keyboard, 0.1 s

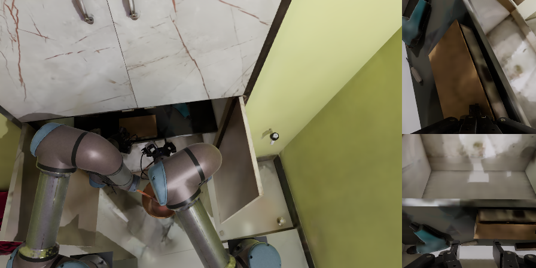R -111 1308 498, -15 60 78, -98 0 -19, 48. L -289 1369 561, 20 74 64, -22 67 -71, 0. Camera 2183, 6 92 39, 100 -7 0

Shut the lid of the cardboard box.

R> x1
